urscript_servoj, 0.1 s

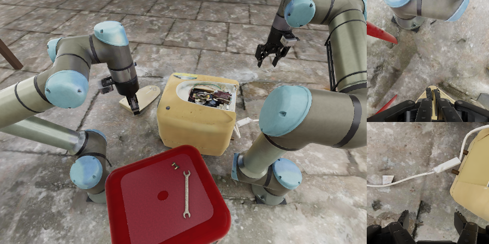R joints 76 -97 86 -79 -90 -23, 451 -377 399, -1 0 -100, -17 99 0, 70. L joints 15 -123 107 -74 -91 -8, 188 197 366, 0 0 -100, 92 40 0, 5. Camera -271 1 888, 61 1 -79, 1 -100 -1
servoj([1.3266, -1.6977, 1.4925, -1.3728, -1.5764, -0.4039]) # right
rq_move(50) # right
servoj([0.2574, -2.1535, 1.8666, -1.2938, -1.5842, -0.1403]) # left
rq_move(239) # left

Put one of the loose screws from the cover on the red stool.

rq_move(51) # right
servoj([0.0494, -2.1273, 1.8669, -1.3202, -1.5841, -0.1749]) # left
rq_move(255) # left
